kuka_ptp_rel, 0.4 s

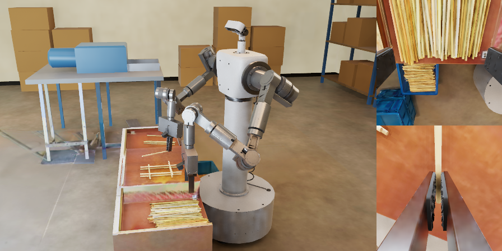R joints 151 -104 -131 -71 32 117 31, 423 -12 115, 10 5 -99, 37 -93 -1, 4. L joints -123 -64 117 -109 -44 123 -29, 483 478 162, 0 0 -100, -19 -98 0, 94. Camera 953 1733 922, -33 -88 -34, -94 35 0

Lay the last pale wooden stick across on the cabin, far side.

R: PTP_REL {A1 11.10, A2 -3.28, A3 -9.10, A4 16.45, A5 7.05, A6 -13.61, A7 -34.52}
R: GRIP(0.0)
L: GRIP(93.3)
